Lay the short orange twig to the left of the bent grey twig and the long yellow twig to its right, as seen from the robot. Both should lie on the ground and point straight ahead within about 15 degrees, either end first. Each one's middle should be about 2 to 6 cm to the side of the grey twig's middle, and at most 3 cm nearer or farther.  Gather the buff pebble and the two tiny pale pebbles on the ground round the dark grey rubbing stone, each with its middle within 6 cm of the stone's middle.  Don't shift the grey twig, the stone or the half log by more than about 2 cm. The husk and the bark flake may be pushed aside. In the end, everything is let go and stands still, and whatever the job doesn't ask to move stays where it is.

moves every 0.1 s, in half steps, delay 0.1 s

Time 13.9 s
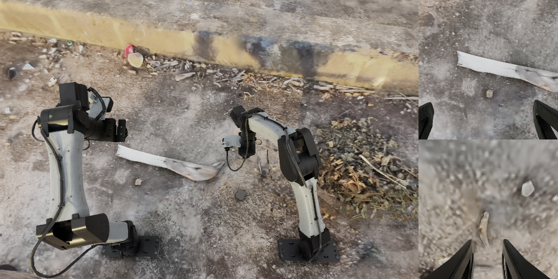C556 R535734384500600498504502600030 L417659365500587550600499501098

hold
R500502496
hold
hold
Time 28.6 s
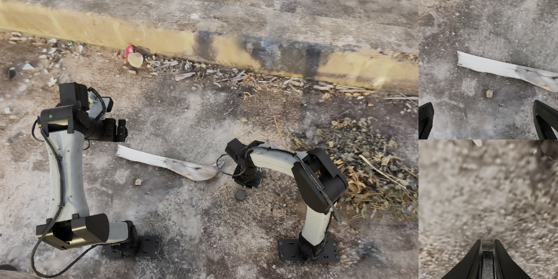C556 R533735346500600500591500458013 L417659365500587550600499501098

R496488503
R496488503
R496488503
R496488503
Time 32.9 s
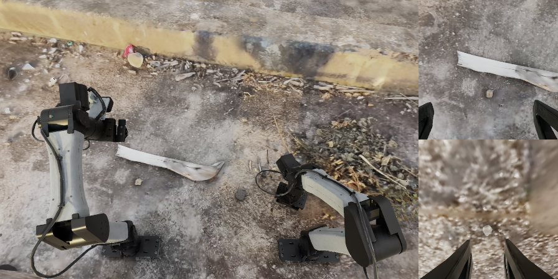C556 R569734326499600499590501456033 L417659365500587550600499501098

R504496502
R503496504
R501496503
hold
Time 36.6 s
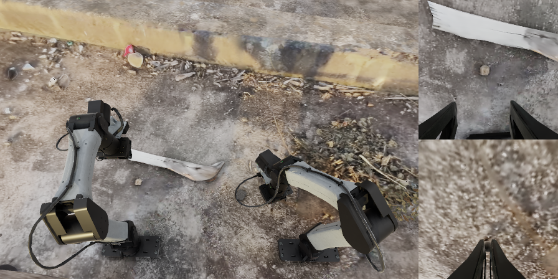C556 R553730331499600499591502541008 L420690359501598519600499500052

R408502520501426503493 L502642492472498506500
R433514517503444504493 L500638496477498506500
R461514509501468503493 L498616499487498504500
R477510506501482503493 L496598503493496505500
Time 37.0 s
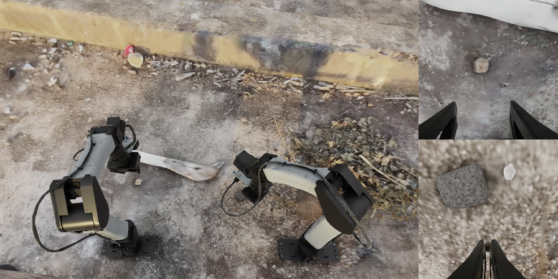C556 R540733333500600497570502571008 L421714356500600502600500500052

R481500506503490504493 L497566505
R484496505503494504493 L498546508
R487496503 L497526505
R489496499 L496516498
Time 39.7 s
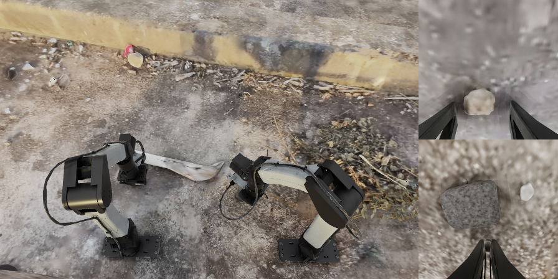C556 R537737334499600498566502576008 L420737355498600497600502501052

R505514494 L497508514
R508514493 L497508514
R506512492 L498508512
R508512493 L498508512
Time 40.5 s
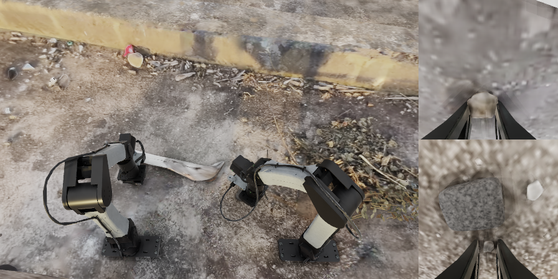C556 R537739333499600497565503576020 L420738356498600498600502501026

R504504502 L501506507503500499475
R502504501 L501506507503500499475
R502492501 L501494507
R502478501 L501482507
R510444503503504499500 L506456505
R514408507504508500500 L512428506504502500490
R538368522512522502500 L543422500505506498490
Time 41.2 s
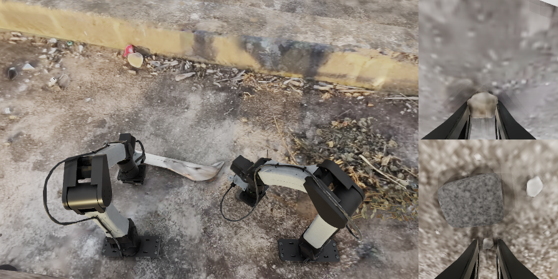C556 R538737333500600497566503576020 L420737356498600498600502501026

R563344535519536503500 L573430488505512498490
R614342545521560502500 L612454470501516498490
R647346547524574501500 L631470460498516499490
R670354550526586507500 L642478456501514498490
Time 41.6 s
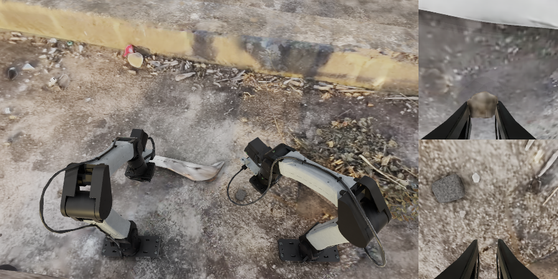C556 R548716341496599509580498561020 L434729355498600500599502490026

R673358549530588511500 L642480456501510498490
R649382543529578513540 L643482459504508497490
R621406536526564516540 L643480463504508497490
R576440523519542515540 L646482470502508496490
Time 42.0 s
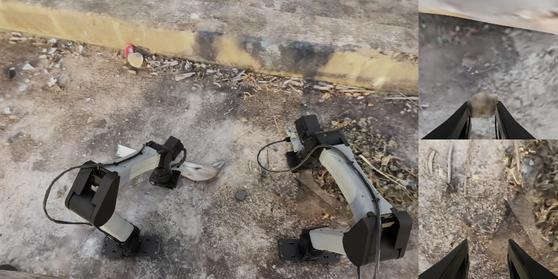C556 R577697350500597526599495516049 L458729347497600500597503475026

R545460517516528513540 L646484470501508498490
R514470512512514511530 L647484468501508498490
R501470512513506509511 L647484463501510498490
R494470511513504509500 L645484463501510498490
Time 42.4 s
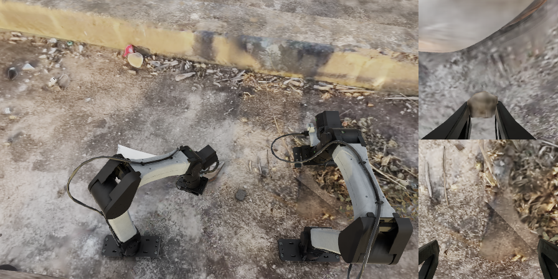C556 R585695352502596528600498501097 L484729341497600501593503464026

R494470511512504506500 L643484463498512499490
R494470511512502506500 L631488464498512499490
R494470511512502506500 L619490465497512501490
R497472510511502506500 L583500471497508501490
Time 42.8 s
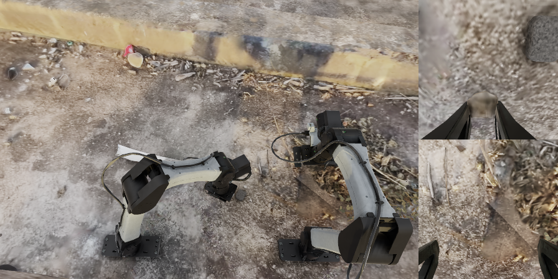C556 R585694352501596529600499501097 L509729336499600502589502454026

R498478508510502503500 L557510477496506503490
R498488504 L521510486
L507506495
L504496497
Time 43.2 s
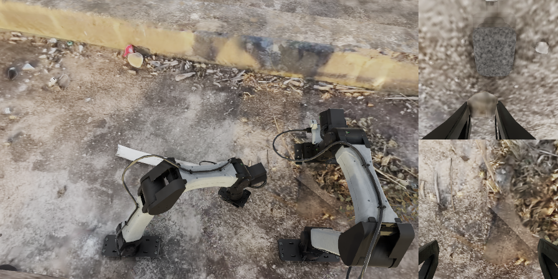C556 R585691353499594534600501500097 L518733332497600501587503450026

L504490500
L504490500
L504490500
L505490498
L505490498
L504490500
L503490499
L501492498
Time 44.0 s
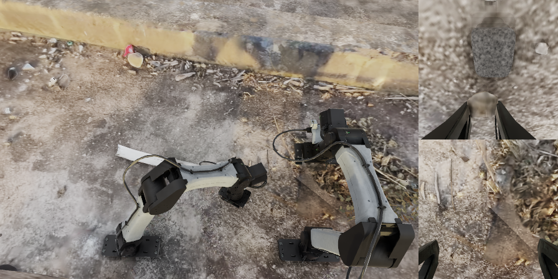C556 R585691353499594534600501499097 L518733332497600501587503450026

L501496498
L500496500
hold
hold
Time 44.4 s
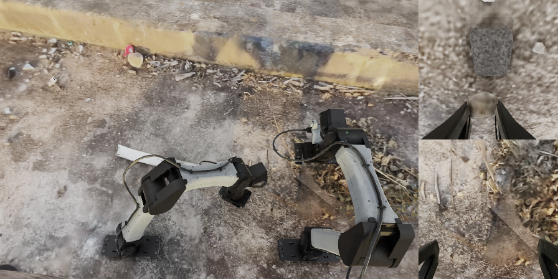C556 R585691353499594534600501499097 L519732332497600501587502451026

hold
L501512503
L501526503
L501534503
L499540502
L496538500
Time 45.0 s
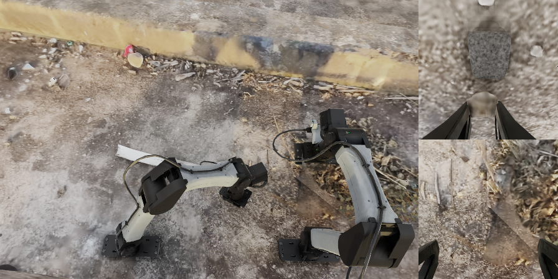C556 R585691353499594534600501499098 L519733332498600501587502451026

L494532499
L496524500
L496520500
L494518499502500501514
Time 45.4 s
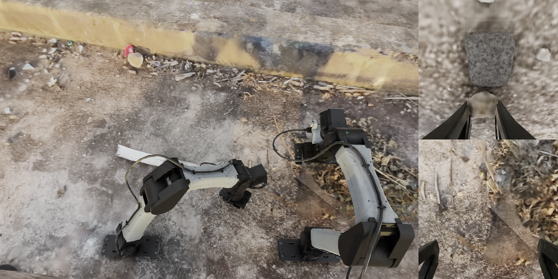C556 R585691353499594534600501499098 L519736332498600501587502451026

L494518499501500503513
L492518498501500503511
L496512500
L496510500
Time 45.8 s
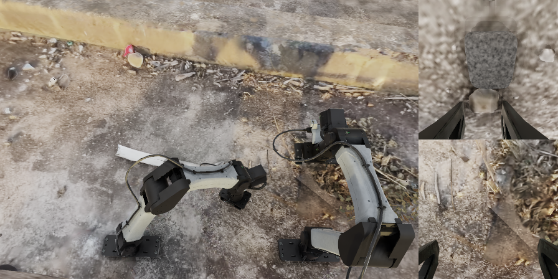C556 R585691353499594534600501499098 L519737332498600501587502451038

L497506501
L499490502
L499476502
L492438507502498501500
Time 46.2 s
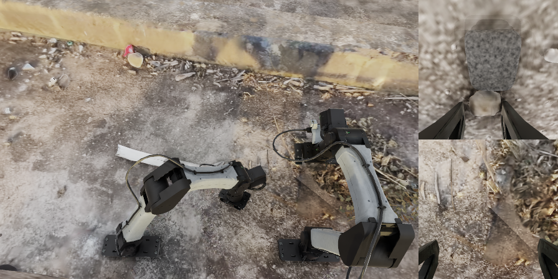C556 R585691353499594534600501499098 L519738332498600501587502451038

L485402512504496500500
L460362529511486497500
L432332544518478496500
L388316568526464493500
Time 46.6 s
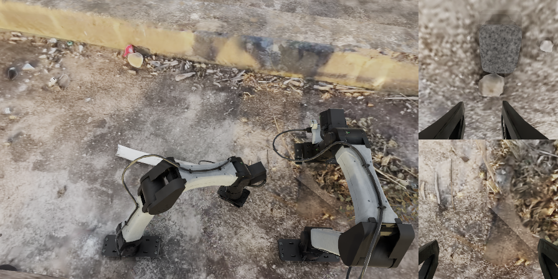C556 R585691353499594534600501499098 L516729333496600502588504453038

L358318584533454492500
L331340593538448492540
L315362592538446497540
L336402577533454497540
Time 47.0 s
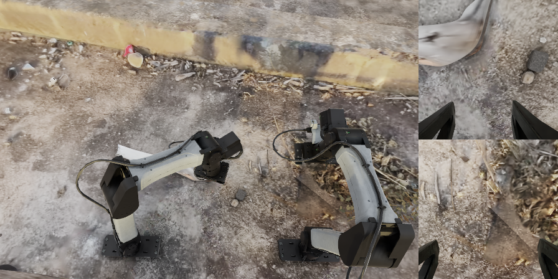C556 R585691353499594534600501499098 L495702348502598517597502477066

L362430566529462497522
L404462543521474498512
L437476530517484498500
L468482517513494497500
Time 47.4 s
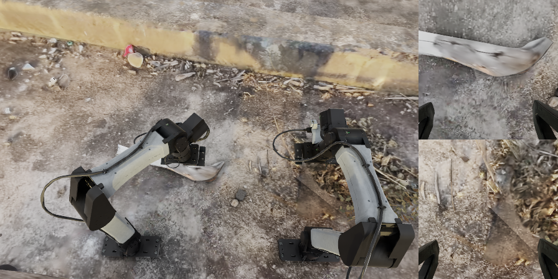C556 R585691353499594534600501499098 L474692357497596528600503500097

L486480513511500497500
L494478511511502497500
L496478507511502497500
L495478506511502497500
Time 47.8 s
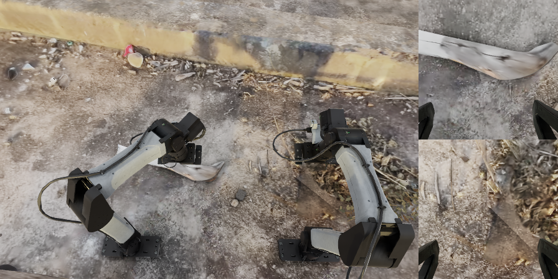C556 R585691353499594534600501499098 L472693358497595530600503502097

L495478506509502496500
L495480504508502497500
L496488503
L499494502
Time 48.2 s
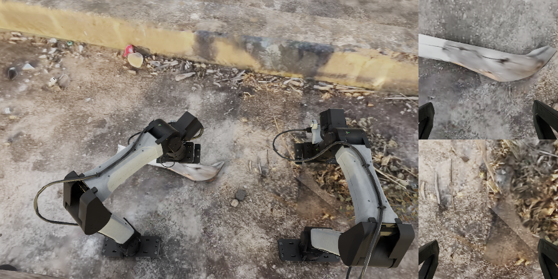C556 R585691353499594534600501499098 L471690359498594533600501502097

hold
hold
hold
hold
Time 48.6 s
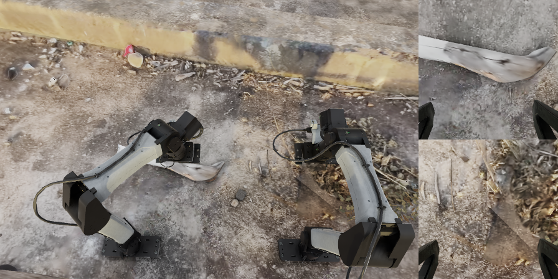C556 R585691353499594534600501499098 L471690359498594534600502501097

hold
hold
hold
hold
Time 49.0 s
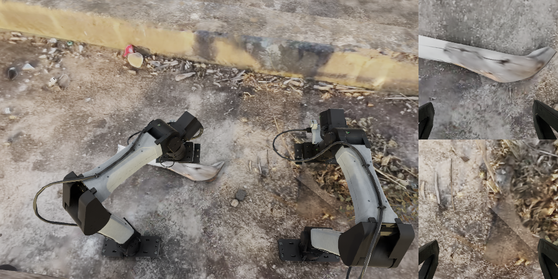C556 R585691353499594534600501499098 L471690359498594534600502501097

hold
hold
hold
hold
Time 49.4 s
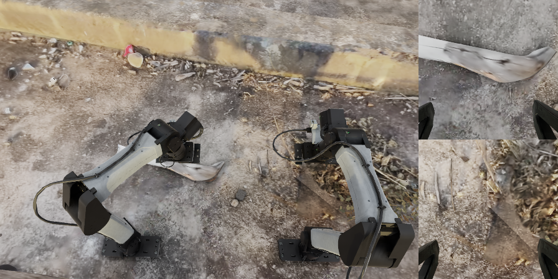C556 R585691353499594534600501499098 L471690359498594534600502501097

hold
hold
hold
hold
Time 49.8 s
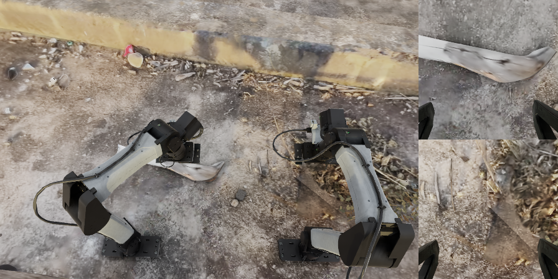C556 R585691353499594534600501499098 L471690359498594534600502501097

done
